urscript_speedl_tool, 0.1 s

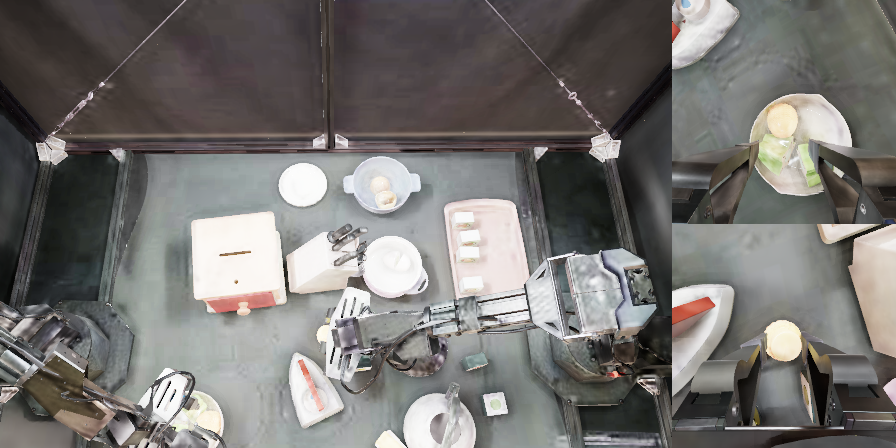R -7 1004 198, -27 95 17, 24 -11 96, 27. L -236 955 45, 35 94 -1, -44 15 -89, 42. Camera 1036, 1 92 38, 100 -1 0

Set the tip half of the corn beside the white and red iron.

speedl(in_tool([0.005, 0.000, 0.001, 0.00, 0.00, 0.00]), a=5) # right
rq_move(255) # right
speedl(in_tool([-0.006, -0.003, 0.001, 0.01, -0.03, 0.00]), a=5) # left
rq_move(82) # left
